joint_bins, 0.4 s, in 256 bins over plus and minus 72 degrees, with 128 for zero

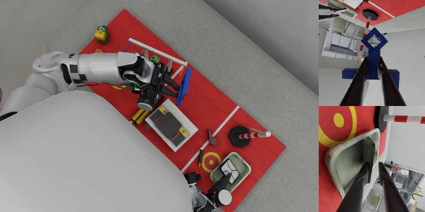R joints 5 -47 36 -11 -45 -9 34, 234 -219 54, 90 -2 -43, 43 0 90, 16. L joints -47 38 -48 -9 112 11 -44, 297 40 169, 30 -78 -54, 83 49 -25, 14. Camera 168 -14 795, 11 11 -99, 69 -72 0

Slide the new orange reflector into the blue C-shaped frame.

110 140 126 93 171 186 156 55 103 135 134 148 88 107 78 0
